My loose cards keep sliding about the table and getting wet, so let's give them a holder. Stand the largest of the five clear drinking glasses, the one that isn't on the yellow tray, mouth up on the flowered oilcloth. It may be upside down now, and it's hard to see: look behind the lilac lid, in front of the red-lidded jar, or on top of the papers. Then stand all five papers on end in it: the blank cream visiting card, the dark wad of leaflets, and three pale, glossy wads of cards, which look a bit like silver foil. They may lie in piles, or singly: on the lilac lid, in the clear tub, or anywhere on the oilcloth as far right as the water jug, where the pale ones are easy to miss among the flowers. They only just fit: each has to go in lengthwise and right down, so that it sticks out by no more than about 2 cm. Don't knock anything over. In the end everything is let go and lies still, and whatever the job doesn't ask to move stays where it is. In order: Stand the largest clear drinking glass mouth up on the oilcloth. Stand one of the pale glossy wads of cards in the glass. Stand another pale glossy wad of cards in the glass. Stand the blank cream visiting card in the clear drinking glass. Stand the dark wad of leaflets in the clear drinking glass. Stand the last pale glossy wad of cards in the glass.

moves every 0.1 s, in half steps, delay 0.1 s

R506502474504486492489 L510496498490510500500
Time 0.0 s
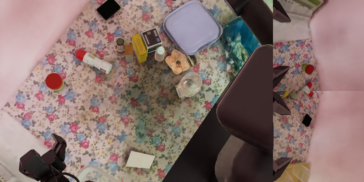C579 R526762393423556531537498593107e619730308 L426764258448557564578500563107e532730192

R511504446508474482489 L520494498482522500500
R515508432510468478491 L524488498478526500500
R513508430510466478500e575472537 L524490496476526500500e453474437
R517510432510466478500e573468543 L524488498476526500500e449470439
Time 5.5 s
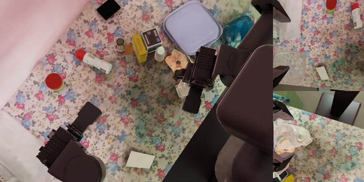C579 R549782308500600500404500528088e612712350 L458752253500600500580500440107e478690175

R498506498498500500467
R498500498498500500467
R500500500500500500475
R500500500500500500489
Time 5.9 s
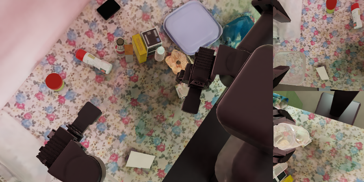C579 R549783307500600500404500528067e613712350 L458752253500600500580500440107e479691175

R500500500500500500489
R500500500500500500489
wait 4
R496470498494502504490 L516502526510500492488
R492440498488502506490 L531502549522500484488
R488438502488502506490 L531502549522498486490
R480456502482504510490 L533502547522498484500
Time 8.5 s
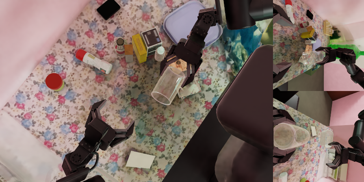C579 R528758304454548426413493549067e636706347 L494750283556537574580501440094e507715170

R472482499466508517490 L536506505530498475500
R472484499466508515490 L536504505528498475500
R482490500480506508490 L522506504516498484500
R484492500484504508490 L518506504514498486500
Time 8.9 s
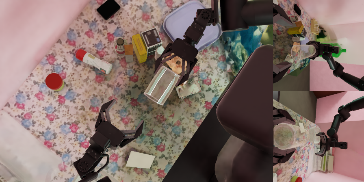C579 R524755303447528420416496554067e633713341 L501751284559515579580501440094e515720174

R482486500480504512490e485528470 L518500504518500486500
R480488498480506510490 L522506506516500484500
R486490500486504506490 L514504504512498488500
R488490500486502506490 L506502502506498494500
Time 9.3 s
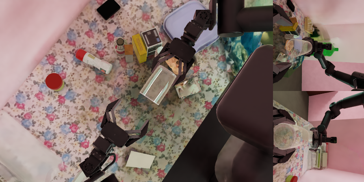C579 R521753303444515419418498557067e631717337 L504750285560501580580501440094e519723177

R484488500484504508490
R482488500482506510490
R484488500482504510490
R488492500490502506490
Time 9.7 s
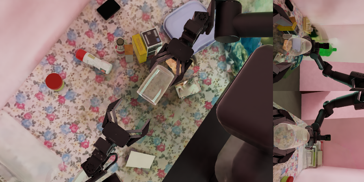C579 R519751303441502419419500559067e628720334 L504750285560500580580500440094e520724178

R492494502
R496494502
R496496502
R496496502
R496496500
R498496500
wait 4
L514502520500500500495
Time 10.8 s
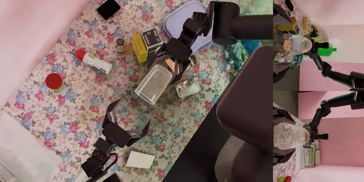C579 R518751303441500419419500559067e627721333 L504751285560500580580500440094e520724178

L527502538500498502495
L523500530
L520496526
L519498528
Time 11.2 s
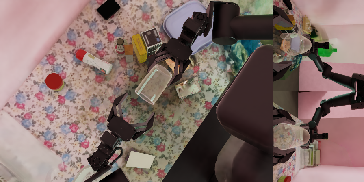C579 R518751303441500419419500559067e627721333 L508751290559500581581501441090e522725180

L523496530
L512498518
L510498516
L508500516
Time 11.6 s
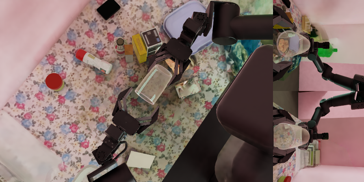C579 R518751303441500419419500559067e627721333 L512751294559500581581501441090e523726182

L510498516
L508498514
L508498514
L508498516
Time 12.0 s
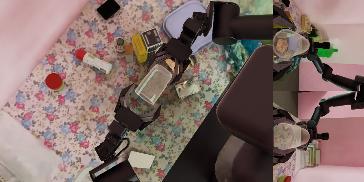C579 R518751303441500419419500559067e627721333 L513751297559500581581500441090e523727183

L508498514
L504498508502500500466
L502500504502500500466
L500500502500500500475
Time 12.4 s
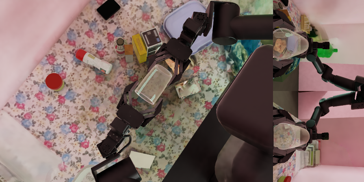C579 R518751303441500419419500559067e627721333 L514751298559499581581501441070e524727184

L500500502500502500487
L500500500500502500487
L502500500500500500487
hold
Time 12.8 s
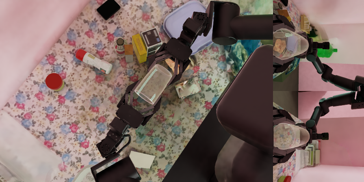C579 R518751303441500419419500559067e627721333 L514751298559499581581501441070e523727185

hold
hold
hold
R500500500500500500525
R500500500500500500525
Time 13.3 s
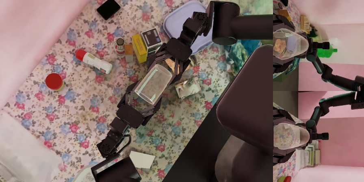C579 R518750303441500419419499559071e627721333 L514751298559499581581501441070e524727185

R500502500500500500519
R500502500500500498505
hold
hold
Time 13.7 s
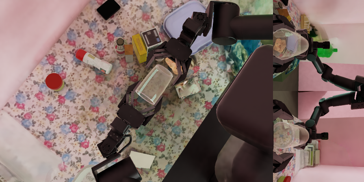C579 R518750303441500419419500559090e627721333 L515751298559499581581501441070e524727185

hold
R518502526
R537502549
R529506539
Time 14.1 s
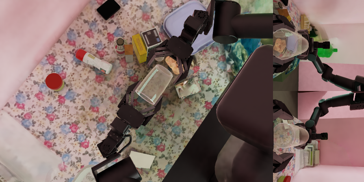C579 R521750307441500419419500559090e628719334 L515751298559499581581501441070e523727184

R529506537 L500508500488504512490
R539502547 L502518500478506522490
R529504541 L500508498486504516490
R522512518516494496488 L504510498486504516490
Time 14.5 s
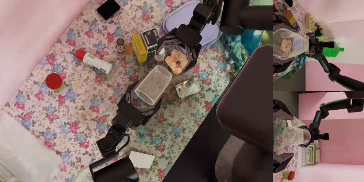C579 R527750315441500419419500559090e631716337 L514753298560512579579503439070e520726182

R528516503530486493488 L504520498478506522490
R532518507536484493490 L504518498474508526490
R530516507536484493500 L502516498475508528490
R530516507536484493500 L504516500477508528490
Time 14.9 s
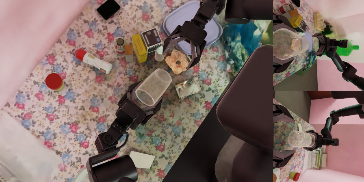C579 R532754316450522416414491549078e634711343 L515758298559537572576505435070e515724180

R530516507536484493500 L504516500476508526490
R530516507536484493500 L506516500474508526490
R530516507536482491500 L506516498474508526490
R532516507536482491500e514472518 L506514500476508526490
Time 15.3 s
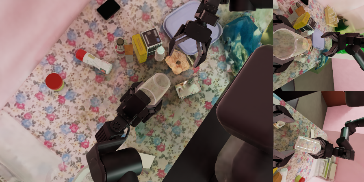C579 R539758318461546420408485536078e637704348 L515762297552560560572507431070e510722182

R532516505536482493500e514474516 L504516500476508526490
R532516505536484493500 L504514500476508526490
R530516507536484493500 L506516502474508526490
R532516505534484493500 L508514504476508526490
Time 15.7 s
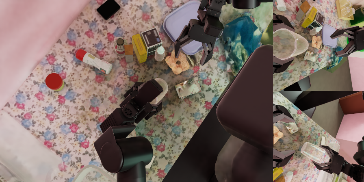C579 R545762320473567431404482520078e640698352 L515767296541580545567507426070e504721188

R532516503534482491500 L508514504476510526490
R534516503536482491500 L506516502474510526490
R532514503536482493500 L504516504474508526490
R532514503536482493500 L502518504476508526490
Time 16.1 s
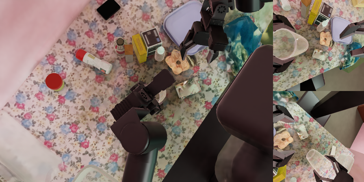C579 R551766322484584449401484504078e641694355 L515770296526593527562505422070e499721200

R532516503534484491500 L504520504476508526490
R530516501532480493500 L502522502475508528490
R528516499532478495500 L502524502475508528490
R524514498528474497500 L500538502478508524490
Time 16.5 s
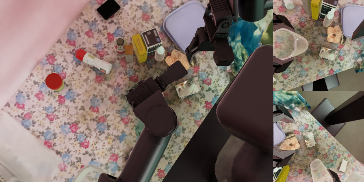C579 R557769324494595470401490487078e641693355 L516775295509599509558502418070e496719213

R520514494524470498500 L500552502480506520490
R514516494520466500500 L500548500488502512490
R510516488516464500500 L500536502496502504490
R508516492516464500500 L500520498e496496506
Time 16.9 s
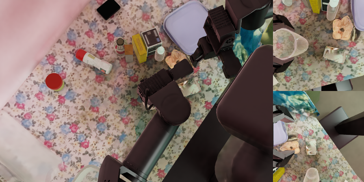C579 R561772323500599485407495463078e639694355 L516783296500600501555501417070e496718221

R504514490512464502500 L502510498e490492508
R502514490510462502500 L496500500500500502520
R502514490508462502500 L498500500500500502520
R500512490506468502500 L494472494500500500517
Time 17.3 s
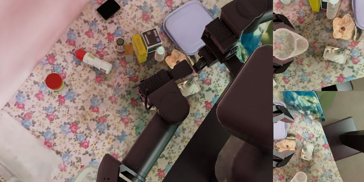C579 R562775321502600493421498439078e636697355 L516784296500600500555500417085e494717221

R498510492504474502500 L486444488500500500505
R496508492502476502500 L478430490
R496506496502484502500 L482450494
R496506496502484502500 L474458486506498494500e462470477
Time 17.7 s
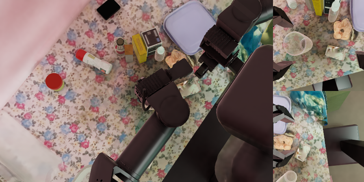C579 R562777320502600496432498427078e633699355 L514773294500600501555500417089e489713219

R498506492502478500500 L465454473510494488500e457470447
R496508490502476500500 L449442469512492490500
R496506494502484502500 L466462479508494492500
R496506494500482502500 L468468475510494490500
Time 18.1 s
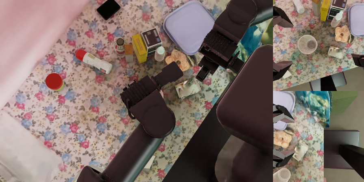C579 R562778319502600498443499418078e630701355 L507764289508599507558501419089e483709209

R496506492500478502500 L463464465512494484500
R494506492500476502500 L449458459514492484500
R496504492500484500500 L463472471510492490500e491478434
R494506494500482500500 L461480467510492488500e499480428
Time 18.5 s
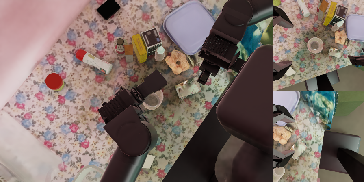C579 R561779318502600498456499410078e627702355 L500757283518597516561502421089e482706194

R496508492500476502500 L453478461514492482500
R494508492502474502500 L439478453516490482500
R494508490502474502500 L441496449516490482500
R494508488500472502500 L439512447514488480500
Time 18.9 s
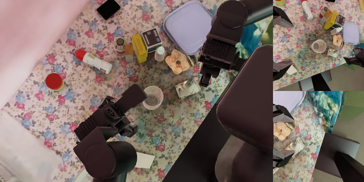C579 R561781316502600499473499404078e623704355 L491752277530591529564503423089e484701179

R494508490500474500500 L441520447512488480500
R494508492500474500500 L443524451512490482500
R494508490500474502500 L443528449512490480500
R494508490500474502500 L443530449512488480500
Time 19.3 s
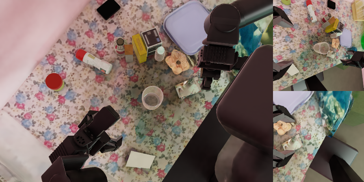C579 R560783314501600499492499400078e619706355 L481755268541582540569501427089e487696168

R496506492500484502500 L461524465506492490500
R494508492502478502500 L486514482
R496514488502466502500 L500504498
R492518482500460502500
